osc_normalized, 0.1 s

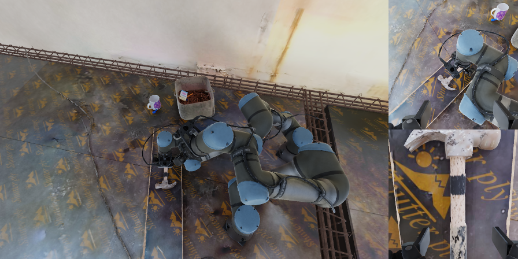R 551 330 90, 9 8 -99, 71 69 11, 88. L 352 346 496, 49 1 -87, -1 -100 -2, 88. Camera 52 618 1235, 38 -43 -82, -75 -66 0

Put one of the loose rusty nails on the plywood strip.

[0.002, -0.002, 0.000, 0.000, 0.000, 0.000, -1.00, 0.000, 0.000, 0.000, 0.000, 0.000, 0.000, -1.00]
